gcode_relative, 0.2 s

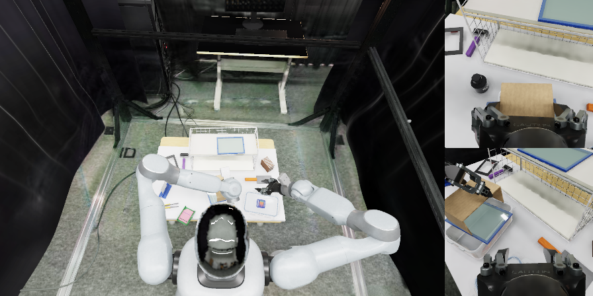R 474 -204 159, 44 54 -72, 77 -64 -1, 59. L 499 8 150, 54 16 -83, 27 -96 -1, 87. Camera -140 5 1406, 57 0 -82, 1 -100 1

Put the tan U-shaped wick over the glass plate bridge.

T2 G91 G1 X-1.5 Y0.0 Z-5.3 A0.0 B-0.2 C1.7 S73.2
